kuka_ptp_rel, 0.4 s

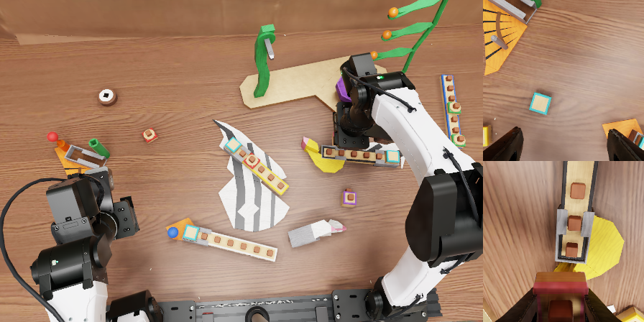R joints 8 109 85 -63 -3 102, 373 -205 110, 10 4 -99, -99 9 -9, 30. L joints 13 48 44 -56 1 2, 213 294 178, 48 9 -87, 17 -98 -1, 58. Camera 44 46 888, 34 -2 -94, -6 -100 0

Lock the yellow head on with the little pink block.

R: PTP_REL {A1 0.16, A2 3.62, A3 1.40, A4 -1.00, A5 -0.13, A6 0.74}
R: GRIP(0.0)
L: GRIP(58.0)
